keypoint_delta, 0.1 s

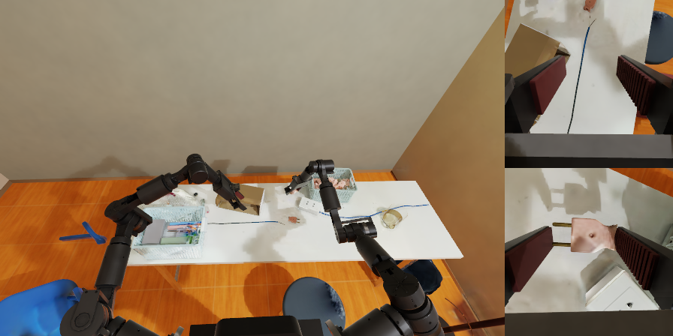R 244 1132 822, -11 95 30, 92 -1 38, 65. L -44 924 604, 46 88 8, 21 -2 -98, 56. Camera 1198, 0 75 67, 100 0 0

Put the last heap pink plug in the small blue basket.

R499501500506501500497501496 L499502502501499495501499504
